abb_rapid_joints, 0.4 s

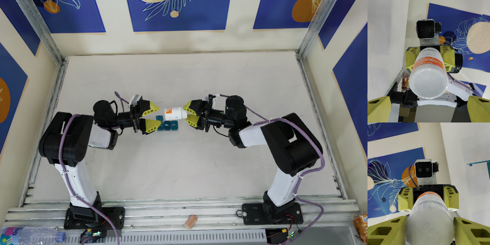R joints 25 101 37 54 -47 95, 331 -18 154, 31 95 -11, -22 -4 -97, 40. L joints -9 108 35 76 74 -102, 319 85 155, 12 -99 -1, 19 2 98, 69. Camera -178 -11 956, 50 0 -86, -2 -100 -2
T_ROB_R: MoveAbsJ [25.0,100.8,37.1,54.3,-47.0,94.9], vmax, fine, tool0;
T_ROB_R: g_MoveTo 40.5;
T_ROB_L: MoveAbsJ [-9.1,108.2,34.5,75.6,73.7,-101.6], vmax, fine, tool0;
T_ROB_L: g_MoveTo 69.1;

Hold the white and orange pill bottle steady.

T_ROB_R: MoveAbsJ [24.3,99.8,35.5,56.9,-49.3,94.5], vmax, fine, tool0;
T_ROB_R: g_MoveTo 30.0;
T_ROB_L: MoveAbsJ [-9.6,106.2,32.7,75.8,72.9,-102.6], vmax, fine, tool0;
T_ROB_L: g_MoveTo 69.8;
